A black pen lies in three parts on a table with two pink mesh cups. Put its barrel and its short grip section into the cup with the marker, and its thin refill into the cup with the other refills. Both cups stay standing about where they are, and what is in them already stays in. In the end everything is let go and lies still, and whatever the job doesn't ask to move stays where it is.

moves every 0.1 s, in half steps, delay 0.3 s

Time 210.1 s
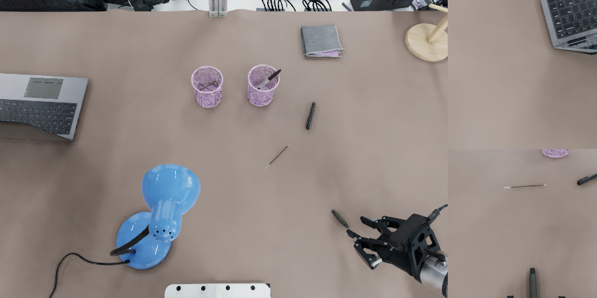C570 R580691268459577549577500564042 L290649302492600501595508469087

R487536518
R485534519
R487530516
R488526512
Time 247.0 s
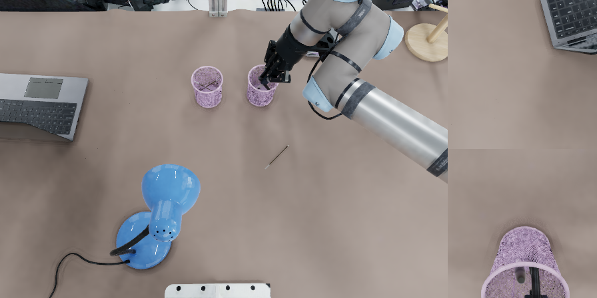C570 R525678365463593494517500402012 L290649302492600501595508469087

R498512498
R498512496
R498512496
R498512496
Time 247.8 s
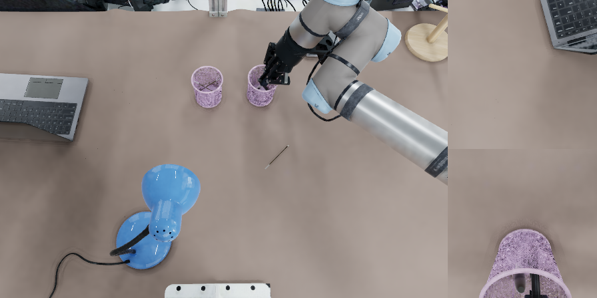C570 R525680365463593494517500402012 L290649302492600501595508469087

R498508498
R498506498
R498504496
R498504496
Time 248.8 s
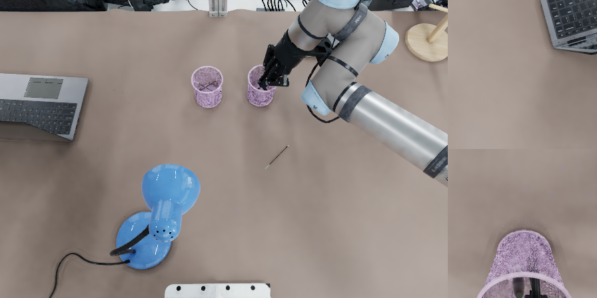C570 R524682365463593493518500402012 L290649302492600501595508469087

R500500500500500500507
R500500500500500500507
R500500500500500500507
hold
hold
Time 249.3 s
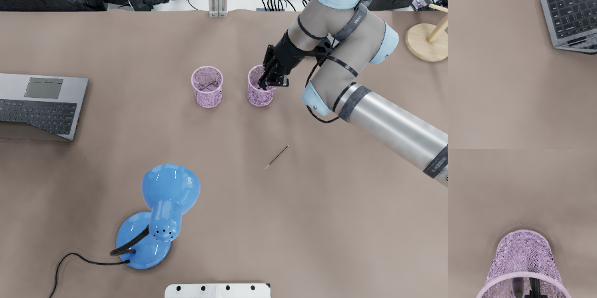C570 R524682365463593493518500402016 L290649302492600501595508469087

hold
hold
hold
hold
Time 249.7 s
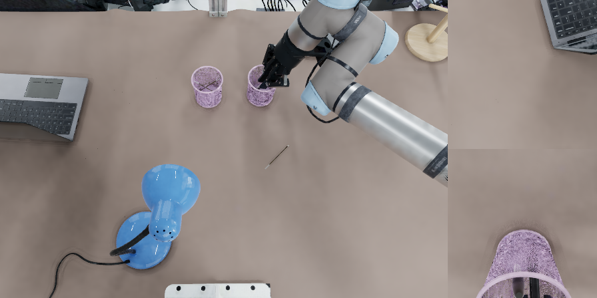C570 R524682365463593493518500402019 L290649302492600501595508469087

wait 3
R500488500
R500478500
R500466500
R502458500
R508456498
R508456496
R508456490
R510456488
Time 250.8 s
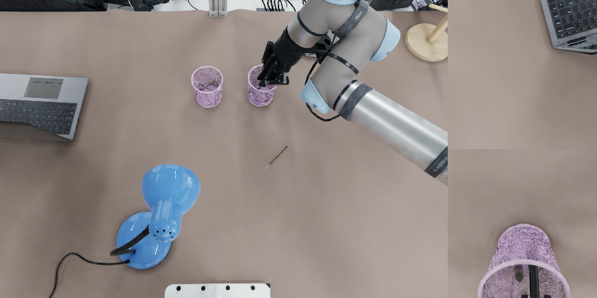C570 R523678364463593493518500402019 L290649302492600501595508469087

R509456484
R509456484
R509458482
R509458482
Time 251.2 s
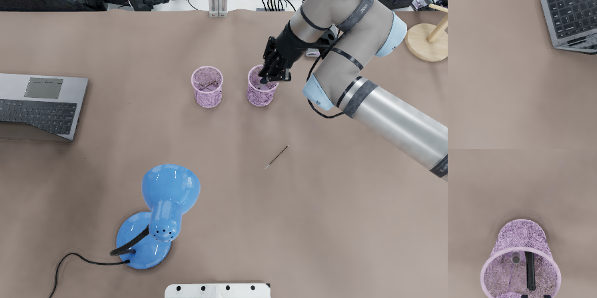C570 R523673363463593493518500402019 L290649302492600501595508469087

R508468486
R508478492
R508488496
R508494498
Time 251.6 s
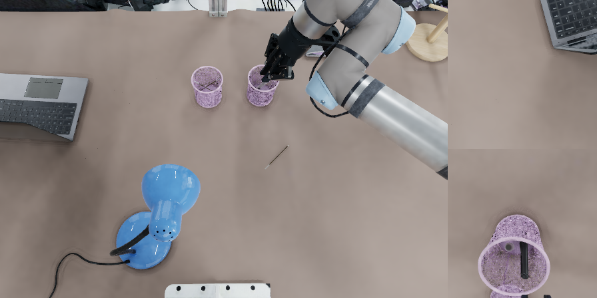C570 R524668361463593493518500402019 L290649302492600501595508469087

R506496500
R506498500
R506500502
R504500502
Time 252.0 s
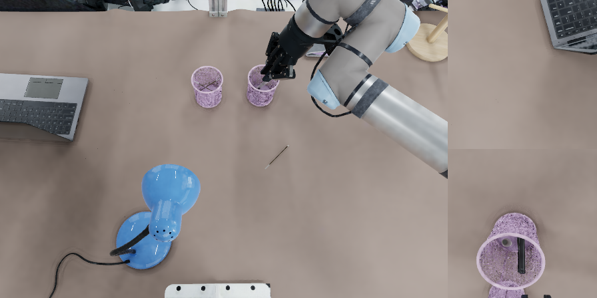C570 R524666360463593493518500402019 L290649302492600501595508469087

hold
hold
hold
hold
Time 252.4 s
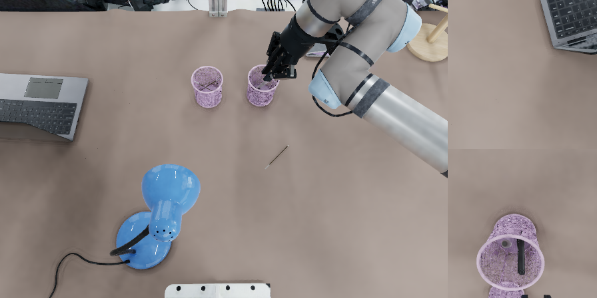C570 R524665360463593493518500402019 L290649302492600501595508469087

R498510492502498498500
R489530470506492490500
R482560437511484482500
R472592395517474469500
R473612355523462459500
R482622321526452449500
R493616296528442443500
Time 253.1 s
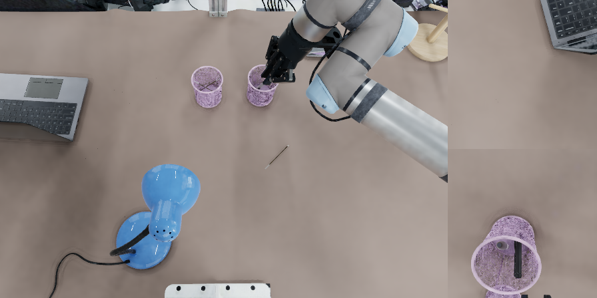C570 R524669357467594494520501402019 L290649302492600501595508469087

R509600286530434441500
R523576289528430441500
R531552307526432445500
R533530337520438451500
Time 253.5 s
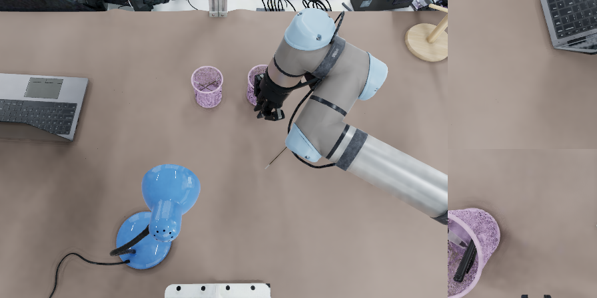C570 R521683338486599500538506408019 L290649302492600501595508469087

R528514379515452463500
R519504421509468476500
R510500454506480486500
R505500474504490494500
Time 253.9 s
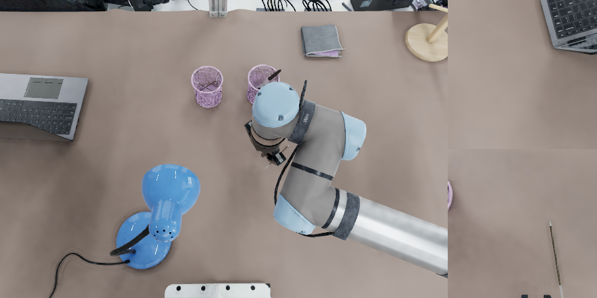C570 R525691315508599510563503422019 L290649302492600501595508469087

R502500486502494498500
R500500492
R498500494
R498500496
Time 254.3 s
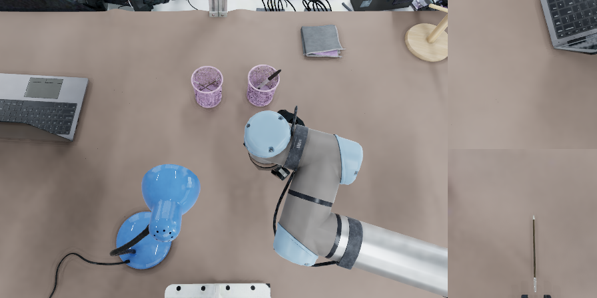C570 R527691308514598514571500429019 L290649302492600501595508469087

hold
hold
hold
hold
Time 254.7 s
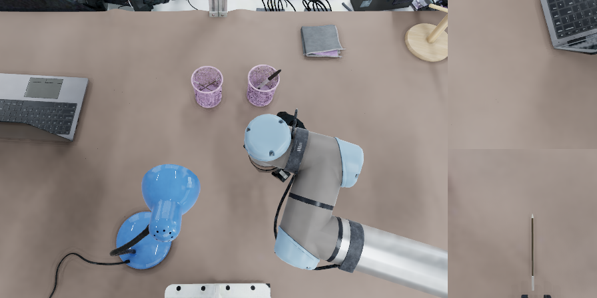C570 R527691307514598515572500430019 L290649302492600501595508469087

hold
R504506508
R508514512
R510514512
R515518516
R515518516
R515518516
R515518516
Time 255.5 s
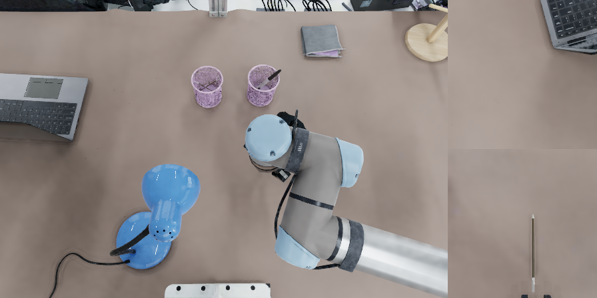C570 R527692307514598515572500430019 L290649302492600501595508469087

R515518516
R515518516
R514516514
R512516512
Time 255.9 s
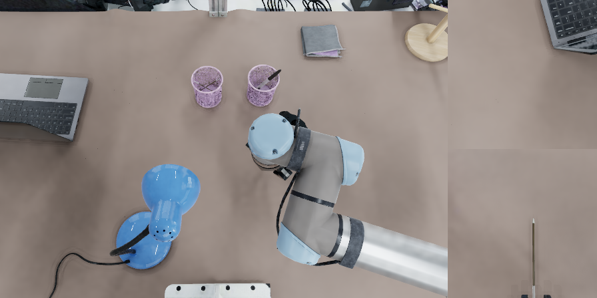C570 R529694309514598515572500430019 L290649302492600501595508469087

R510514512
R508514510
R508514508
R508512508
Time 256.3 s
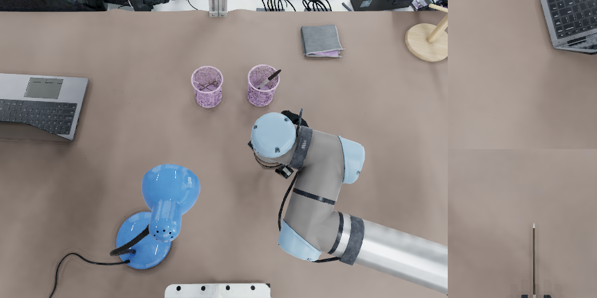C570 R530696310514598515572500430019 L290649302492600501595508469087

R506512506
R506510506
R504510506
R504508506
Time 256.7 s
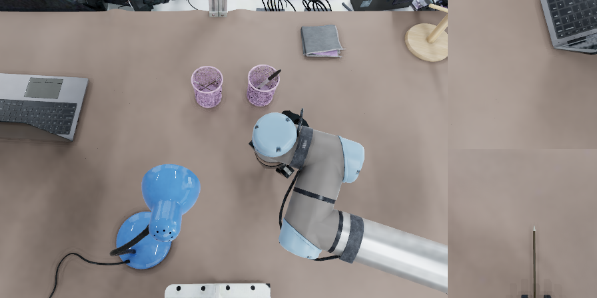C570 R531698311514598515572500430019 L290649302492600501595508469087

R504508504
R504508504
R504508504
R504510504
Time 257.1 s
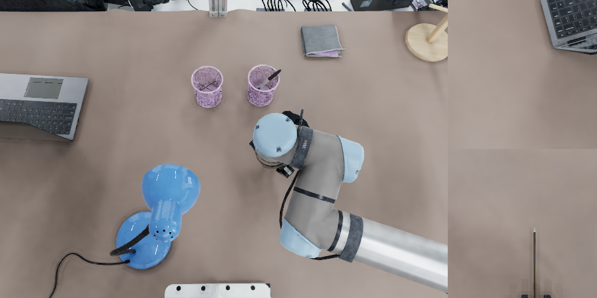C570 R531699312514598515572500430019 L290649302492600501595508469087

R504508504
R502508502
R502508502
R502508502
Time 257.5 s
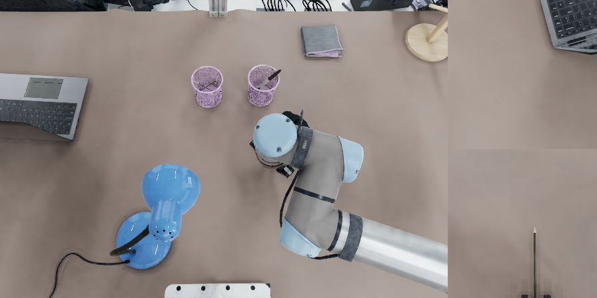C570 R531700312514598515572500430019 L290649302492600501595508469087

R502508502
R502506502
R502504500
hold
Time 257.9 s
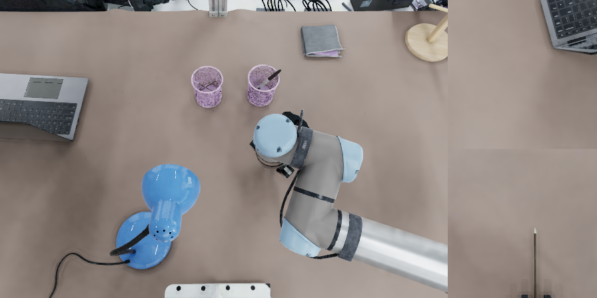C570 R532701312514598515572500430019 L290649302492600501595508469087

hold
hold
R500502500500500498481
R500502500500500498481
R500500500500500500481
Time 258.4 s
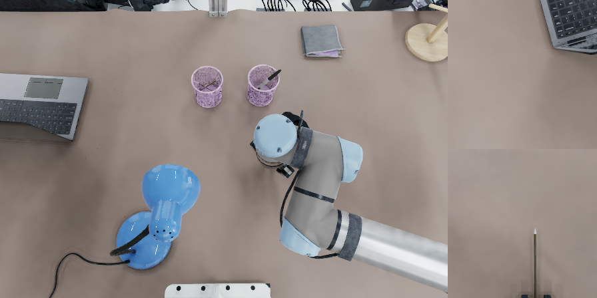C570 R532701312514598515572500430019 L290649302492600501595508469087

hold
R500500500500500500495
hold
hold
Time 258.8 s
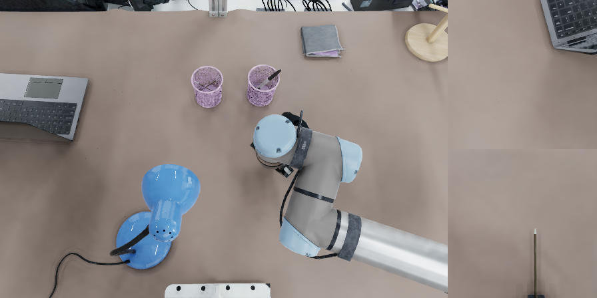C570 R532701312514598515572500430004 L290649302492600501595508469087

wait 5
R500488500
R500478500
R500468500
R500460502
R502468502
R502478502
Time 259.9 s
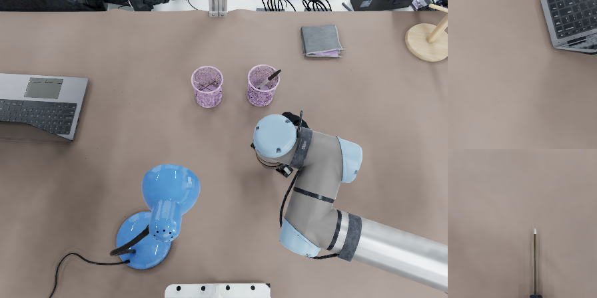C570 R532700312514598515572500430001 L290649302492600501595508469087

R502486502
R502492502
R502496502
hold
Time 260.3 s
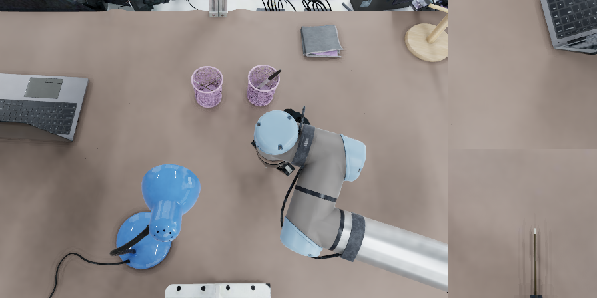C570 R532697312514598515572500430001 L290649302492600501595508469087

hold
hold
hold
hold
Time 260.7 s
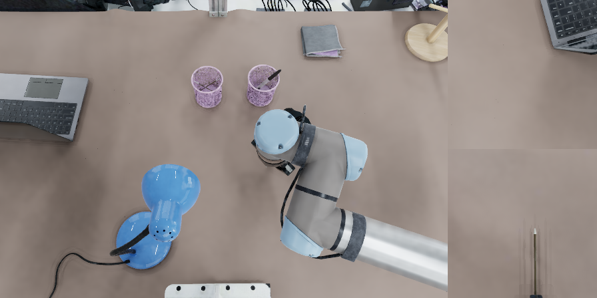C570 R532696312514598515572500430001 L290649302492600501595508469087

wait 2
R494500502500502502499
R484498513502508506499
R467496527502518514499
R442490546505528524499
R418482567507538534499
R401474585507548544499
R385462602506556552499
R374450614504564558499
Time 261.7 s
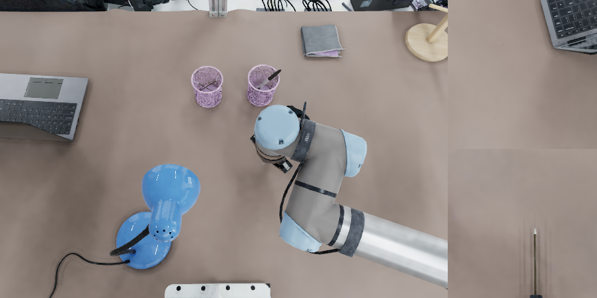C570 R529696315511598515567504426001 L290649302492600501595508469087

R366434625502568564499
R364420633498570568499
R367404637494570572499
R371392636490568572499
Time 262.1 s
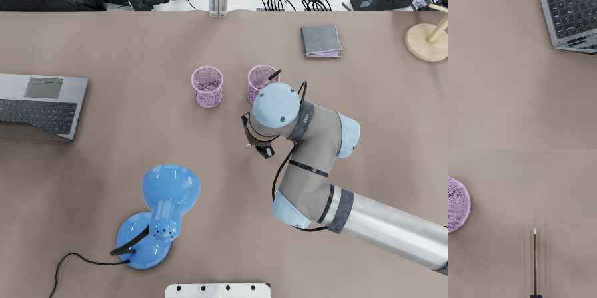C570 R516692326495598517546518413001 L290649302492600501595508469087

R380380632486564572499
R390372626482560571499
R404368617480554569499
R418368607478548563499
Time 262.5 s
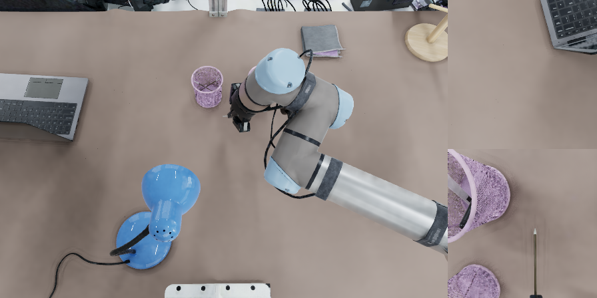C570 R501682342472594521512525404001 L290649302492600501595508469087

R431372594478540559499
R445382580480534551499
R456394566481526543499
R466412551483520535499
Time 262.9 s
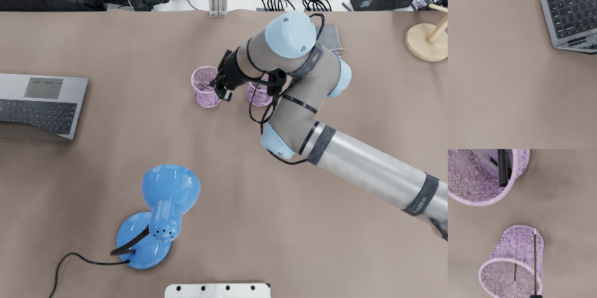C570 R489667357452585523483517403001 L290649302492600501595508469087

R475434535489514524499
R485456523493508516499
R490474512496504510499
R492484506498502506499
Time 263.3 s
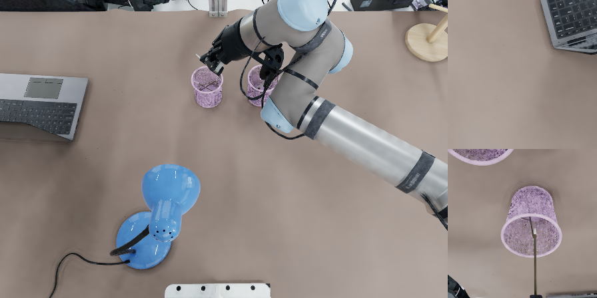C570 R483655365440576523469504405001 L290649302492600501595508469087

R494490504
R494492502
R496494500
R498496500
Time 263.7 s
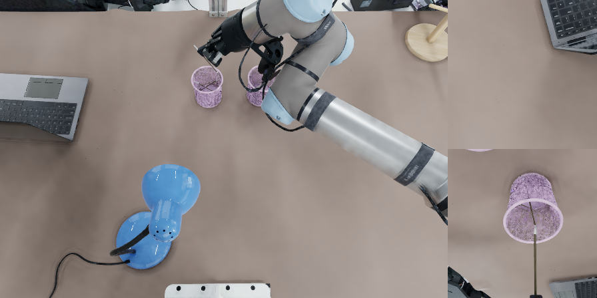C570 R482651367437574523466500406001 L290649302492600501595508469087

hold
hold
hold
hold
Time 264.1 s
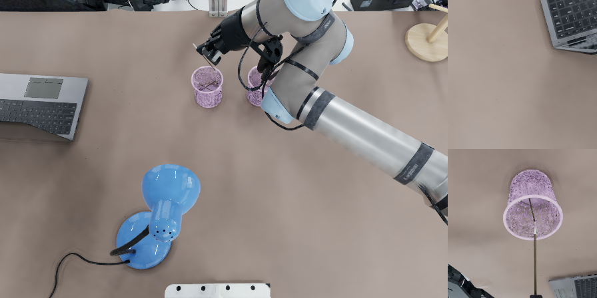C570 R482650368436573523466500406001 L290649302492600501595508469087

R500512500
R500524500
R498536500
R498544498
R496548496
R496550496
R496550496
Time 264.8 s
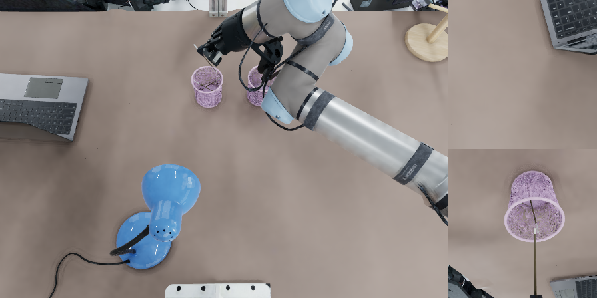C570 R482652368436573523466500406001 L290649302492600501595508469087

R496550496
R498552496
R498552498
R498552498
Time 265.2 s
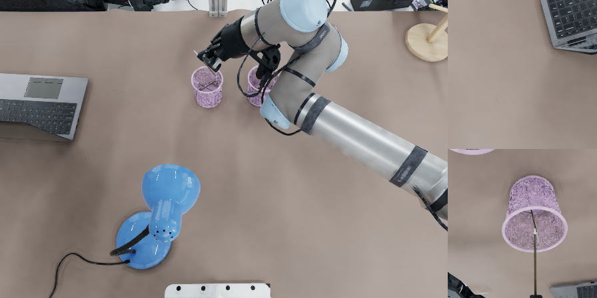C570 R482657368436573523466500406001 L290649302492600501595508469087

R498552498
R498550498
R498550496
R498540496
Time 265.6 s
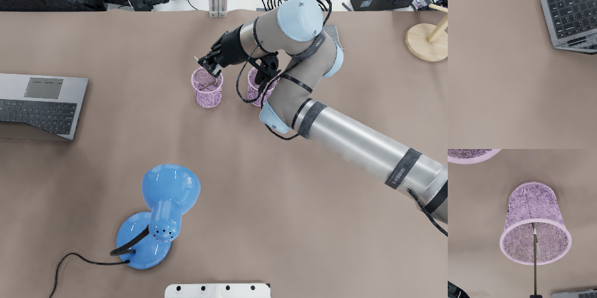C570 R482663368436573523466500406001 L290649302492600501595508469087

R498538496
R498534496
R498532496
R498532498
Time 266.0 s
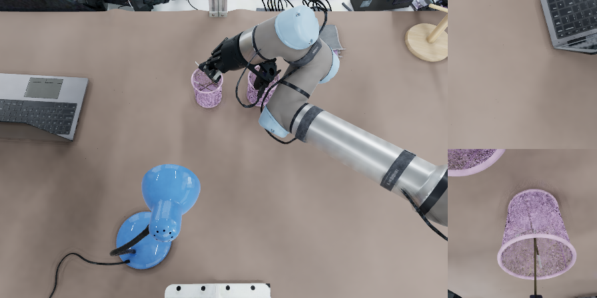C570 R482669368436573523466500406001 L290649302492600501595508469087

R498532498
R498530498
R498528496
R498526496
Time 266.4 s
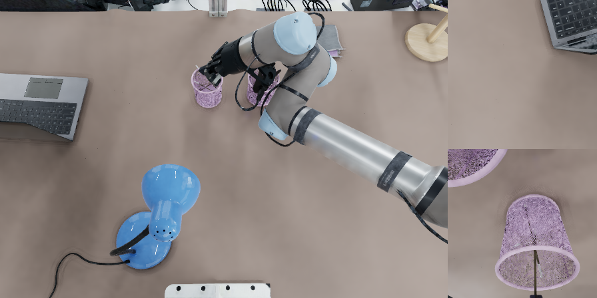C570 R482672368436573523466500406001 L290649302492600501595508469087

R498524496
R498522496
R498520496
R498518498
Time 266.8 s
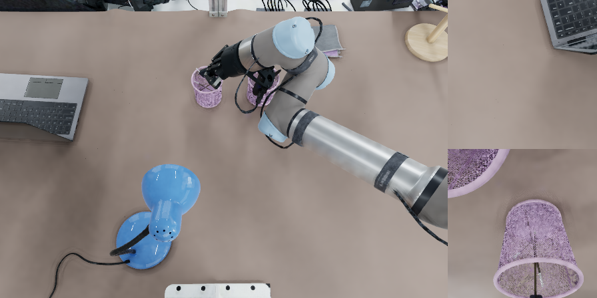C570 R482675368436573523466500406001 L290649302492600501595508469087

R498516498
R498514498
R498514496
R498514496
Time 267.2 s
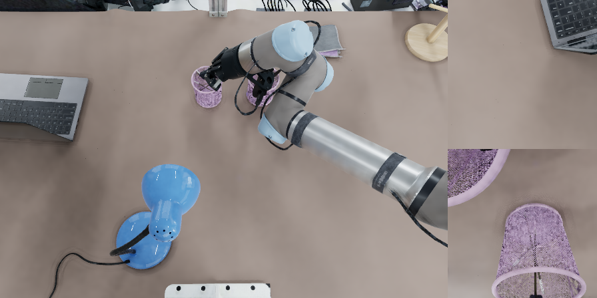C570 R482677368436573523466500406001 L290649302492600501595508469087

R498512496
R498512496
R498512496
R498512496
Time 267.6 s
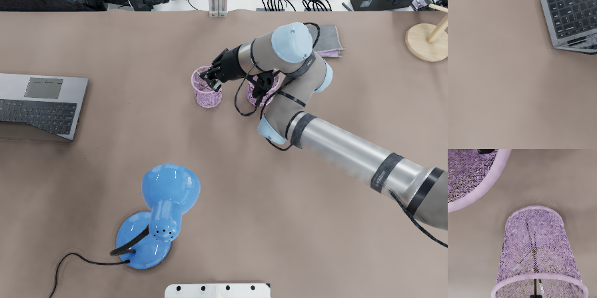C570 R482678368436573523466500406001 L290649302492600501595508469087

R498512496
R498512498
R498512498
R498512498
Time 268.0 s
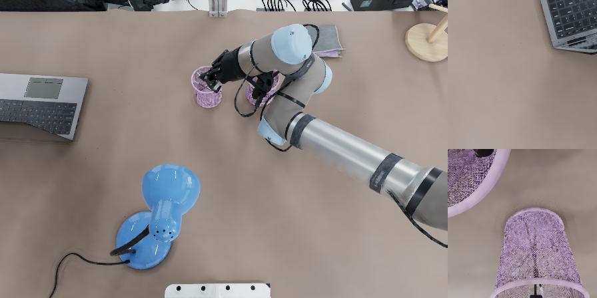C570 R482679368436573523466500406001 L290649302492600501595508469087

R498512496
R498510496
R498508496
R498506496
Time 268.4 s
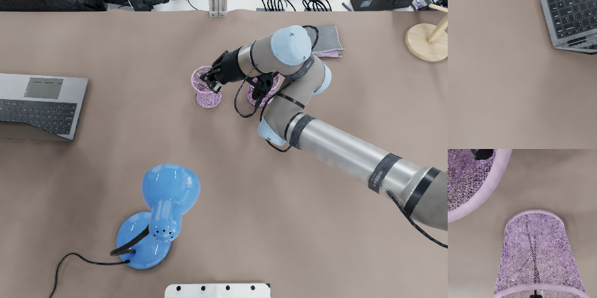C570 R482680368436573523466500406001 L290649302492600501595508469087

R498506496
R498504496
R498504498
hold
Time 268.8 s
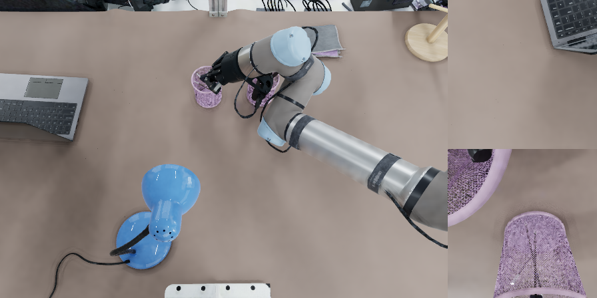C570 R482681368436573523466500406001 L290649302492600501595508469087

hold
hold
hold
hold
R500500500500500500514
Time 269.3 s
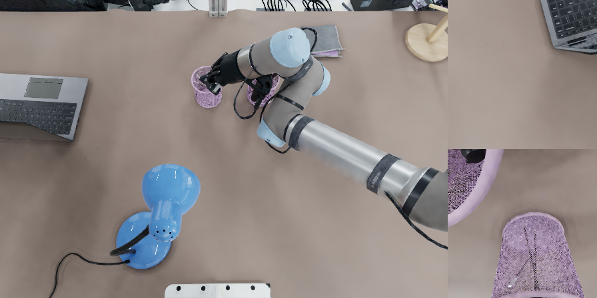C570 R481682368436573523466500406001 L290649302492600501595508469087

R500500500500500500511
R500500500500500500511
R500500500500500500511
hold
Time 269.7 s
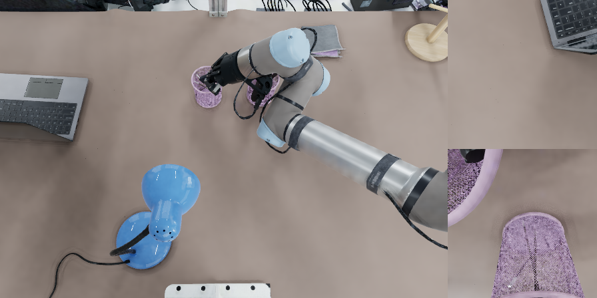C570 R481682368436573523466500406001 L290649302492600501595508469087

hold
hold
hold
hold
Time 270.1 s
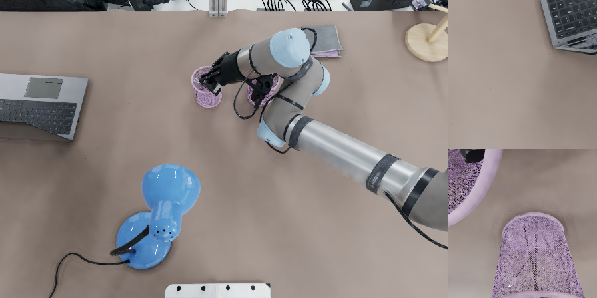C570 R481682368436573523466500406012 L290649302492600501595508469087

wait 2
R500488500
R500478500
R502468500
R506464502
R510460504
R508458504
R508458502500500498518
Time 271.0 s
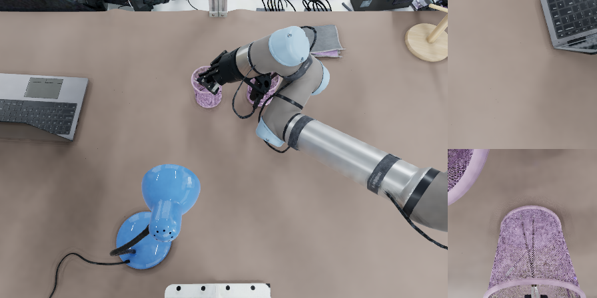C570 R480679367436573523467500406012 L290649302492600501595508469087

R508458502500500498518
R508458502500500498532
R508456504500502500532
R508456504500502500534
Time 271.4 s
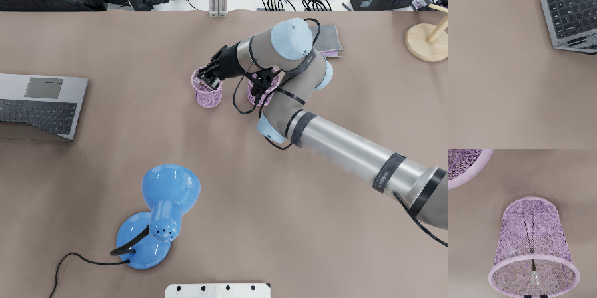C570 R480674367436573523467500406012 L290649302492600501595508469087

R508456504500502500529
R508456504500502500531
R508458502500500498529
R508458502500500498531
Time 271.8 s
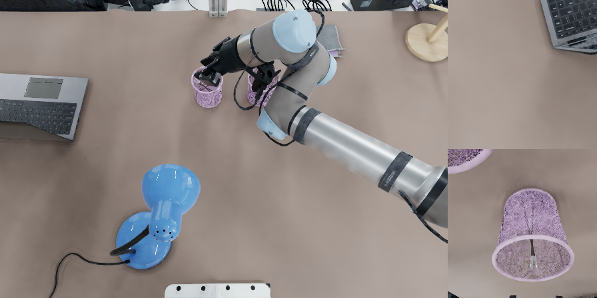C570 R480669367436573523467500406043 L290649302492600501595508469087

R508458502498500498529
R508468502500500498517
R506478504500500498515
R506488504
